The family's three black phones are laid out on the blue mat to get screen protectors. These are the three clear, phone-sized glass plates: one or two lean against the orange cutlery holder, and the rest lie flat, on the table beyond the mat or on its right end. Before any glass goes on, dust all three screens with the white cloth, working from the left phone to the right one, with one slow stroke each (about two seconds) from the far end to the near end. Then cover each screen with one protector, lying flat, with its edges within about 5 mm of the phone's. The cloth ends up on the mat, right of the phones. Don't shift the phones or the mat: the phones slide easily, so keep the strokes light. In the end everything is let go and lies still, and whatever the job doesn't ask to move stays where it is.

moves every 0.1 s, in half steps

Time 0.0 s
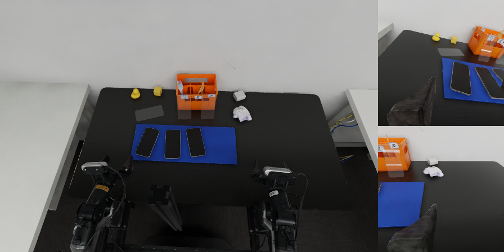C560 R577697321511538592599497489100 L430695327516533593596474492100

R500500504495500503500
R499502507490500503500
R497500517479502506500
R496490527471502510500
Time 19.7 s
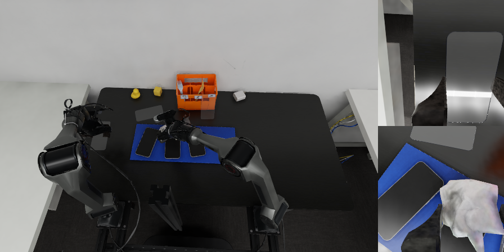C560 R475719366475587543588501548084 L398713359499599514600500501068

R520498521504500500500
R520498521
R516498519
R517496520
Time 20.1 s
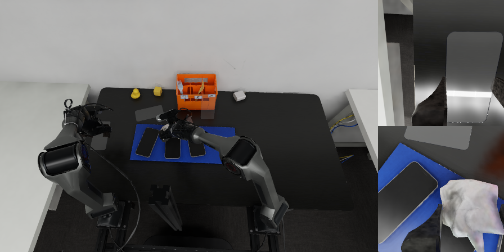C560 R478720368475586544588501547084 L398713359499599514600500501068

R516498519
R514502515
R511500512
R508498512
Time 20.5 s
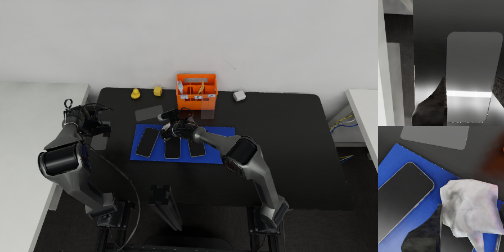C560 R479721369475586544588502547084 L398713359499599514600500501068

R507496510
R507496510
R507496510
R507496510
R506496508
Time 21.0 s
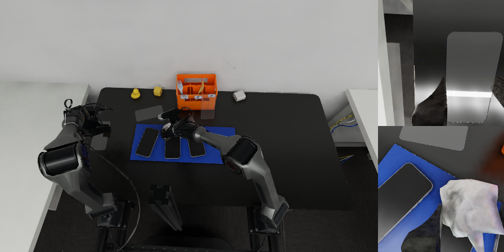C560 R479720370475586545588501547084 L398713359499599514600500501068

R504498504
hold
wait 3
R500506500
R498514501
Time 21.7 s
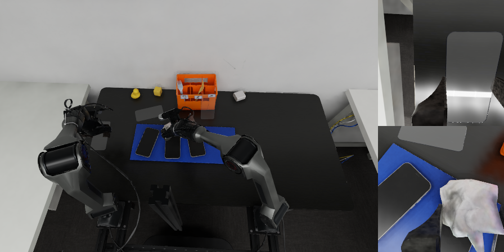C560 R480721370475586545588500548084 L398713359499599514600500501068

R498520496
R498528492
R499528480
R496522471496500502500
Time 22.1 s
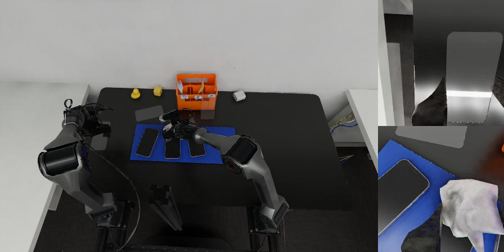C560 R480723370475585546588500548084 L398713359499599514600500501068

R494514462
R494510452
R494512445
R496512444
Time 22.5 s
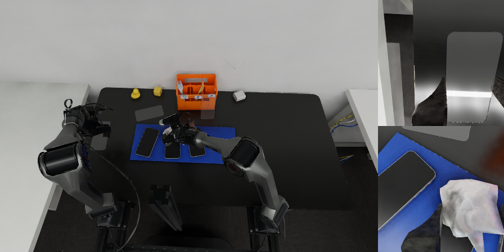C560 R480723364474585546587500549084 L398713359499599514600500501068

R497512445
R497512445
R497510445
R499510445
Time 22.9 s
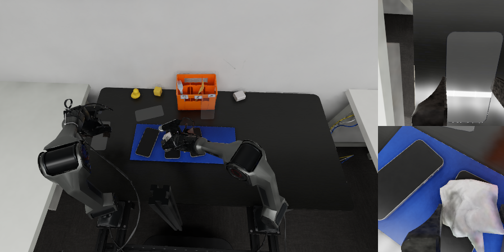C560 R480723357474585546587500549084 L398713359499599514600500501068

R500510446
R500510446
R501510448
R499510449
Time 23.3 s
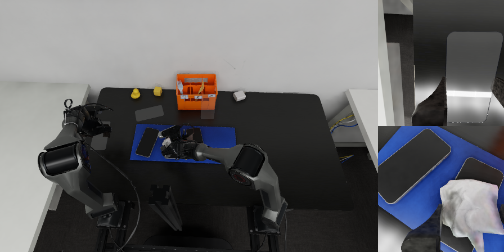C560 R480723350474585546587500549084 L398713359499599514600500501068

R501510448496504497500
R501510448
R502510447496504497500
R505510448496504497500
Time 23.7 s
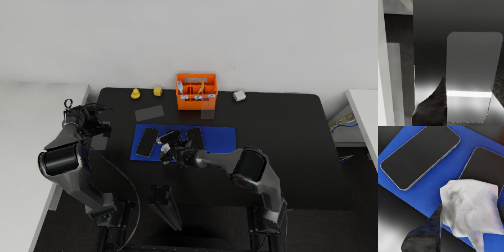C560 R479723343473585546587501549084 L398713359499599514600500501068

R508510449496504497500
R509510451498504496500
R508502462498504496500
R508492476498506496500
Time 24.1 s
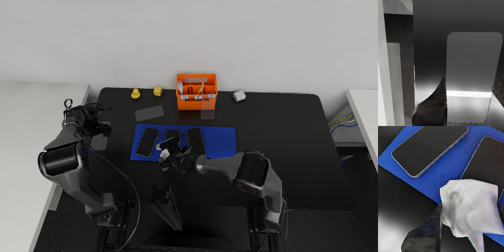C560 R478723337472585545587502550084 L398713359499599514600500501068

R517476498498506496500
R525462514496508497500
R537464537496506497500
R546472560496508497500
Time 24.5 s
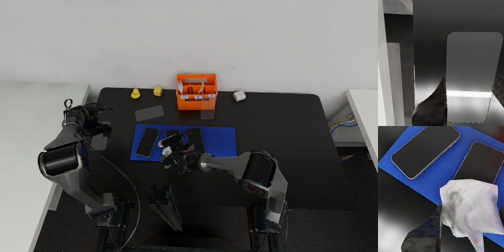C560 R482718339474586544587502549084 L398713359499599514600500501068

R545478567496508497500
R544484570499506498500
R542488570
R542490573498504501500
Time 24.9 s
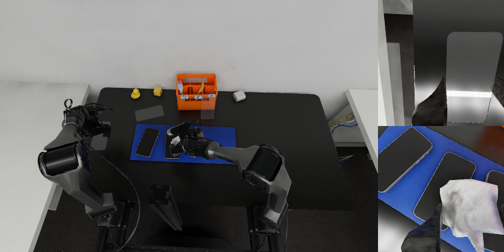C560 R491717351477587544589499546084 L398713359499599514600500501068

R526490556
R524494555500502504500
R527500558
R527502562502502504500
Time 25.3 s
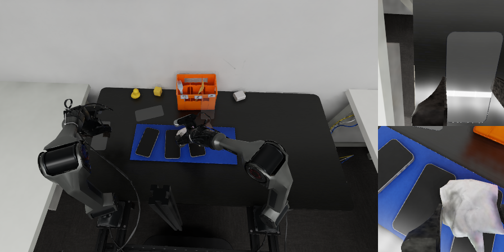C560 R498716361477586545589500546084 L398713359499599514600500501068

R526504556
R518508545
R512510537
R506510530
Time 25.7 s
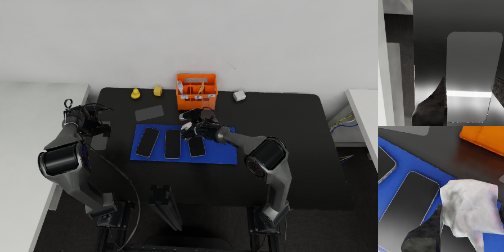C560 R502717368477586545589500546084 L398713359499599514600500501068

R504508525
R502506521501502502500
R501506520
R499506516
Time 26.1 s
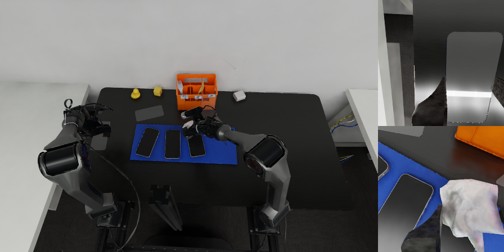C560 R504718371477586545589500545084 L398713359499599514600500501068

R499508516
R498512514
R495510512
R494506510
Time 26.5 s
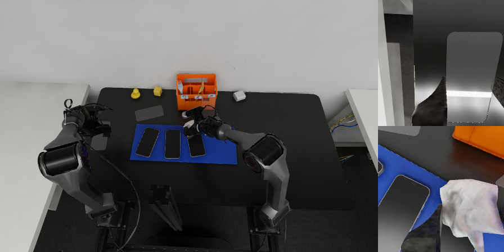C560 R504720372477586545589500545084 L398713359499599514600500501068

R495502507
R494500505
R492500506
R494500505
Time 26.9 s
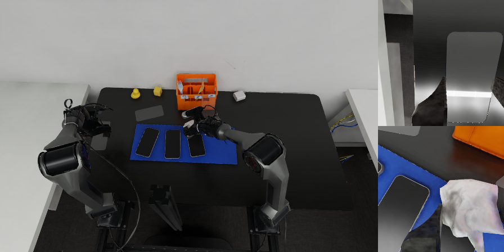C560 R504720372477586545589500545084 L398713359499599514600500501068

R494500505
R496500502
hold
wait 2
R499510498
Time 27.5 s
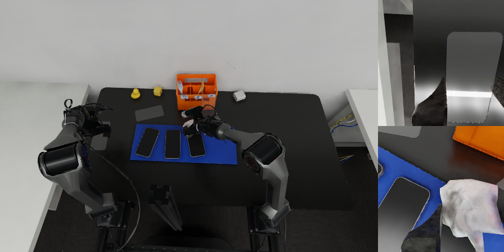C560 R504720373477586546589500545084 L398713359499599514600500501068

R499518498
R499526494
R500530487
R505524475
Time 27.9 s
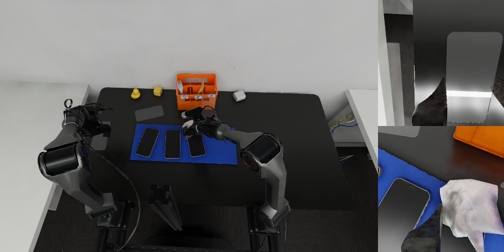C560 R503723373476585547590501544084 L398713359499599514600500501068

R508518467497498499500
R507512456
R510512445
R511514443496500496500
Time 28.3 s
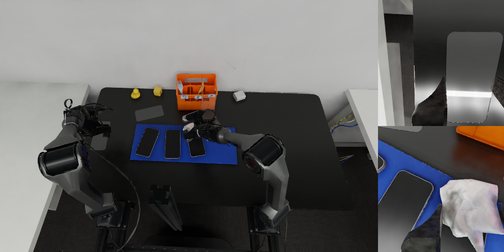C560 R504723369475585547589502545084 L398713359499599514600500501068

R513514442496500496500
R514514444496500496500
R516514443
R516512443
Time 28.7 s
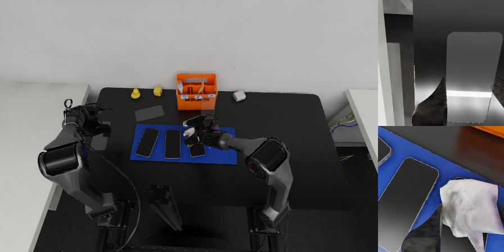C560 R505723362475585547589502545084 L398713359499599514600500501068

R518512442497500495500
R519514444
R518512446
R518512446
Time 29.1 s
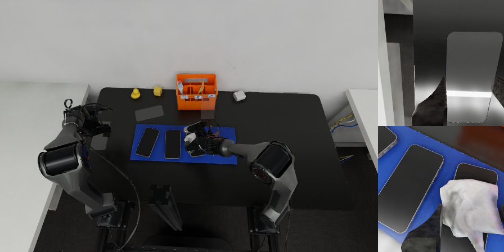C560 R506723355475585547589501545084 L398713359499599514600500501068

R517512444
R518512446
R519512445
R520512447496502496500
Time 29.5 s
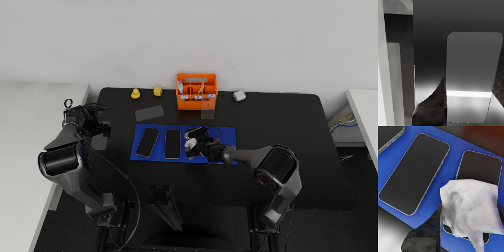C560 R506723348474584547589502545084 L398713359499599514600500501068

R522512446497502495500
R523512448497502495500
R525512447497502495500
R523504461498502492500
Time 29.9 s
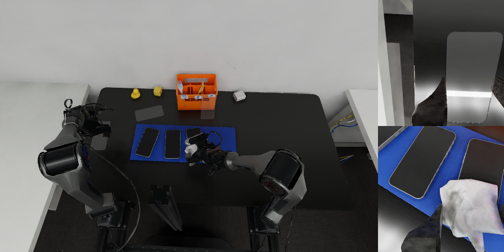C560 R507723341473585546589504546084 L398713359499599514600500501068

R522494473498502492500
R533478490497502495500
R546466502497502495500
R566472516497502495500
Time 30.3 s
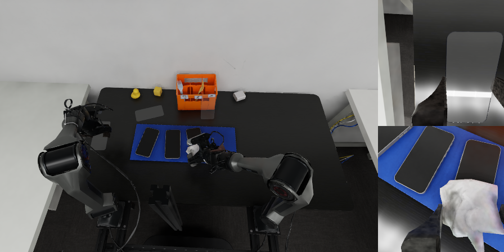C560 R509718340472585545589505546084 L398713359499599514600500501068

R585486526496504493500
R588496527495502494500
R585506526
R579510527499500498500
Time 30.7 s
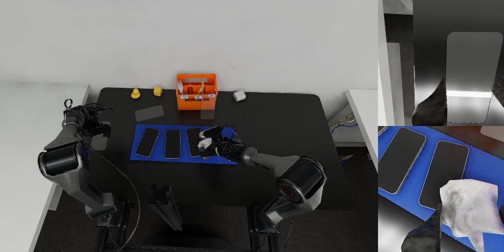C560 R523717346476587544590504543084 L398713359499599514600500501068

R574512527
R559510519
R547514514503498496500
R539516510
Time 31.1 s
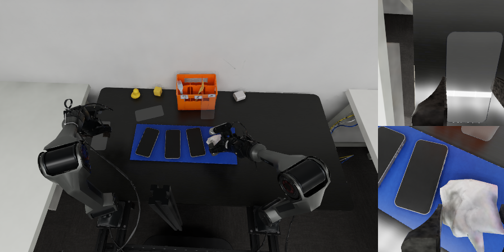C560 R532718351476586545590503543084 L398713359499599514600500501068

R536518509
R530520505500498496500
R525522501
R518518495
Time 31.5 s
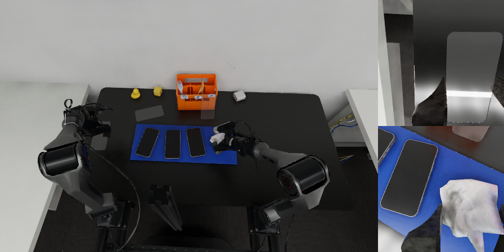C560 R536720354476585546590502543084 L398713359499599514600500501068

R514520493
R512522492499500498500
R511526490
R509524491
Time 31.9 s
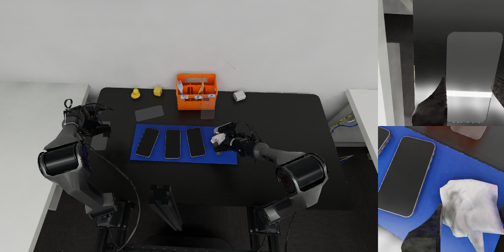C560 R537722354476585547590501543084 L398713359499599514600500501068

R506522490
R506518490
R506516490
R505514488
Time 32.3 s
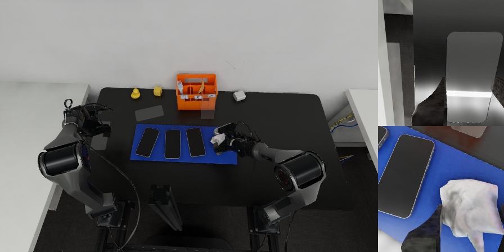C560 R537723354477585547590501543084 L398713359499599514600500501068

R505512488
R507512487
R505512488
R504510491
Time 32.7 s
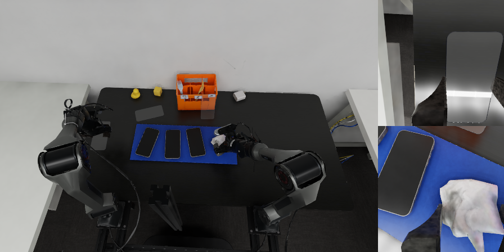C560 R537724353477585546590501543084 L398713359499599514600500501068

R504506496
R501502497
hold
hold
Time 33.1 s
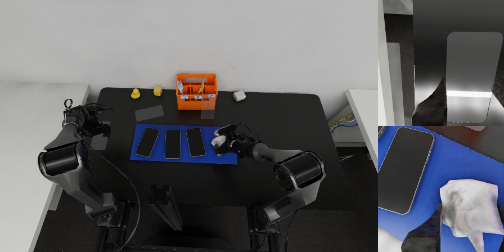C560 R537725353477586546590501543084 L398713359499599514600500501068

hold
L517500498
L533500499
L558502495497500499500
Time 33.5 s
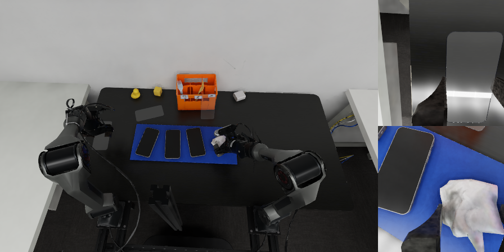C560 R537725353477586546590501543084 L401714359500599513600500502068

L577500492
L579500492497500499500
L580500491
L582500490497502499500
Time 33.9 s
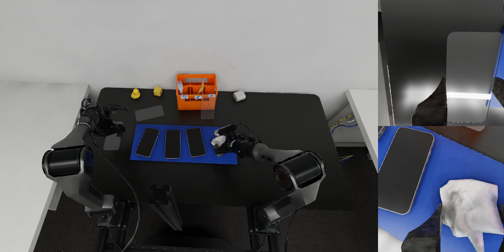C560 R537725353477586546590501543084 L415714359501599512600499501068

L586500488
L560500490
L560502490
L568502488498502501500
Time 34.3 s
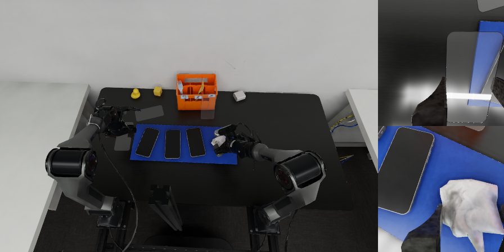C560 R537725353477586546590501543084 L426714358501599511600499500068

L581504488
L560502490
L558504491499502503500
L568506493
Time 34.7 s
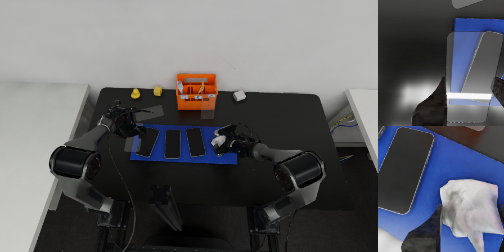C560 R537725353477586546590501543084 L438715357501599511600499498068

L581508492
L560506494
L559506497
L568508497
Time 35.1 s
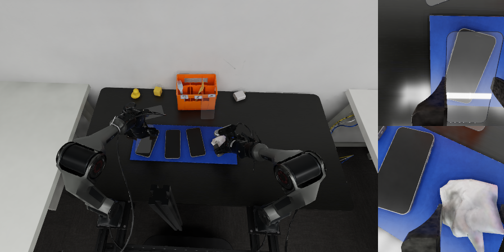C560 R537725353477586546590501543084 L449716356500599511600500498068

L581510497
L559508497
L558508495
L567508495503498501500
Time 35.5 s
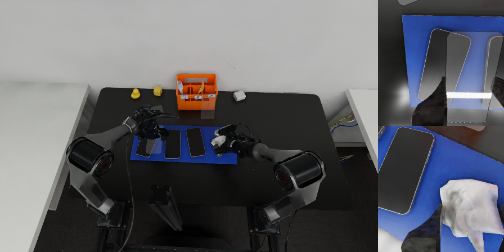C560 R537725353477586546590501543084 L461718356500599511600500498068

L577510497
L559508497503496501500
L550510497
L544510498503496501500
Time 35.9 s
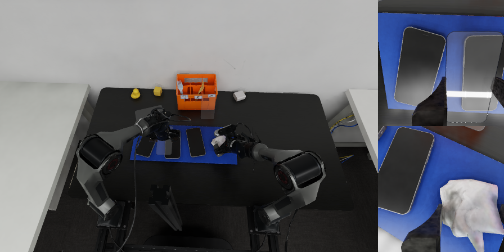C560 R537725353477586546590501543084 L472720355500599512600500500068

L541512497
L535510498
L529508499503498501500
L518504500
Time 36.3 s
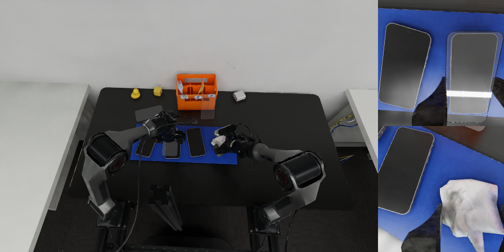C560 R537725353477586546590501543084 L477721354500599513600500501068

L512506501
L510508502
L512510501
L513510503
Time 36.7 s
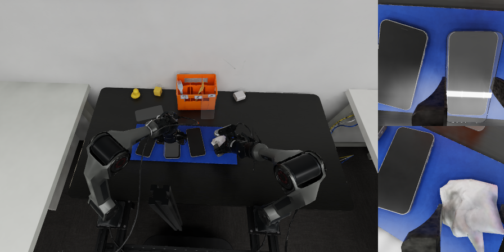C560 R537725353477586546590501543084 L478723354498599512600501502068

L511508504
L507508505
L507506505
L504504504
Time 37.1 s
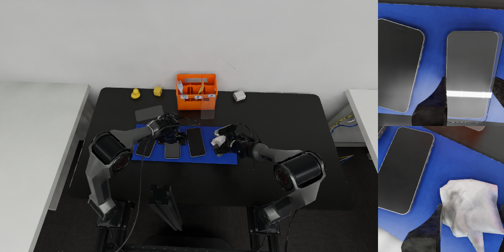C560 R537725353477586546590501543084 L479724354499599512600501502068

L504504503
L504502503
hold
hold
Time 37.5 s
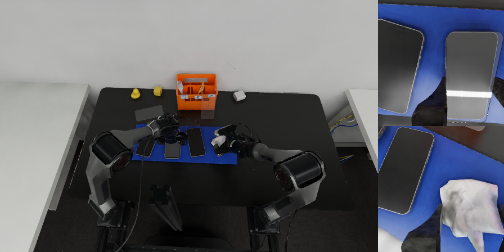C560 R537725353477586546590501543084 L479725354499599513600501502068

R500500500500500500490 L503502501504500498516
L503502501502500499516
R500500500500500500460 L499502498502500499509
R500500500500500500460
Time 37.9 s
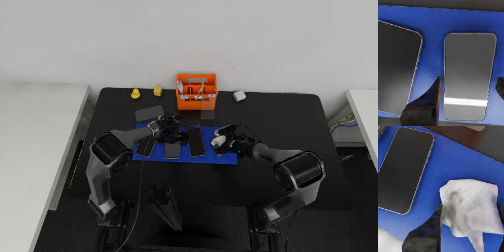C560 R537725353477586546590501543083 L479725355499599514600500502083

R500500500500500500460
hold
L501488502
L501480502
L494470510498508501500
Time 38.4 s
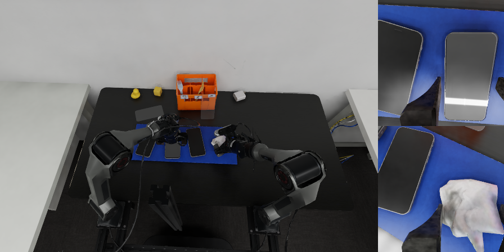C560 R537725353477586546590501543083 L479724355500599514600500501083

L488462520498514501500
R500500500500500500515 L473466536495526503500
R500500500500500500515 L463474550493534504500
R501490502500500500512 L456482558493542504500
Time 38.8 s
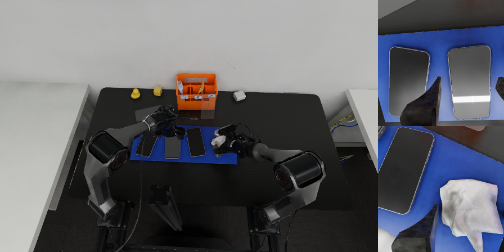C560 R537725353477586546590501543096 L476719361500599513599502486083

R501480502 L454492559491546505500
R498460505501502502500 L453498557491548505500
R496442511504504504500 L454500555490548503500
R489440530513508512500 L456502554491548500500
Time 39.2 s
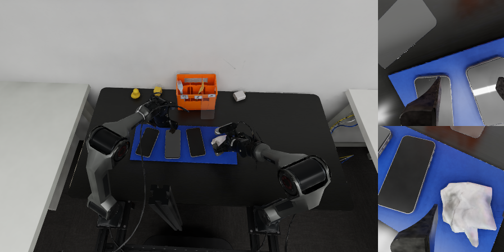C560 R537719353476585547591502542097 L468719372501600509592503461083

R481446543520512517500 L458502555493548499500
R474454560529516521494 L458502555495548498500
R466456575537520524494 L459502552496548497500
R463462586541524524493 L459504552496548496500
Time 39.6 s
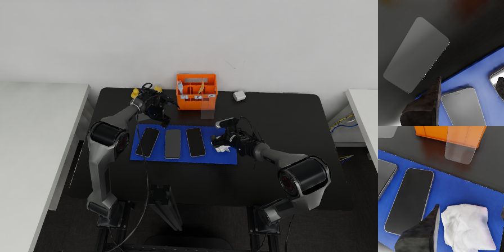C560 R533714362472574561594506535090 L461719381504600507578501437083

R462468589543524519500 L461504551497550495500
R462470589543526514495 L462506548499550494500
R462468589546526511500 L462506548500548496500
R475474562532518506500 L475504531500532496500
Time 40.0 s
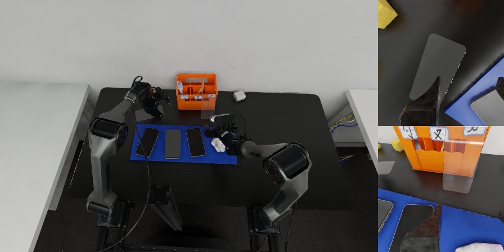C560 R528712374478557579597507523085 L455721390508600506558500419083

R480476557530518503500 L478502527500530496500
R476480555528516502500 L478502527500528496500
R475482553527516500500 L479504529500530496500
R479484547525516501500 L480504526500526496500
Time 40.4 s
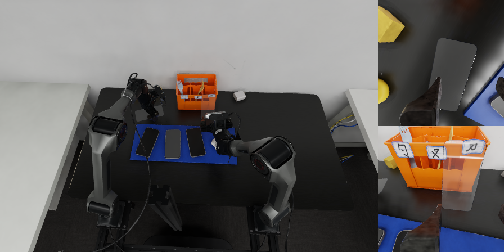C560 R525711382486546588599504514085 L452722395510599506545501411083

R482484540522514500500 L483504520500522496500
R486486534520512499500 L486502516500520496500
R488486529515510499500 L487500513500516496500
R488486524515510499500 L488500513500514496500
